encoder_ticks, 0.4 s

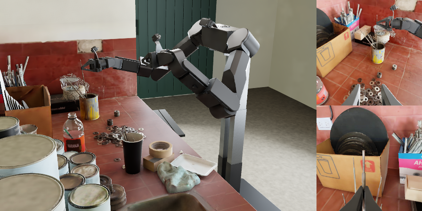R joints -43 26 4 -60 -33 23 21, 800 -340 298, 96 27 -7, 26 -96 -8, 2. L joints 45 -32 -11 94 78 -33 -67, 607 163 431, 44 -86 -24, -89 -46 0, 24. Torso joints 0. Base. Camera 1151 1645 792, -36 -87 -34, -93 38 0
1561,2339,2093,1367,1674,2308,2285,2,2558,1681,1923,3123,2941,1673,1288,24,0,0,0,2048

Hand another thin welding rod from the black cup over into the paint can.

1563,2338,2106,1449,1680,2328,2248,0,2558,1681,1923,3123,2941,1673,1288,24,0,0,0,2048
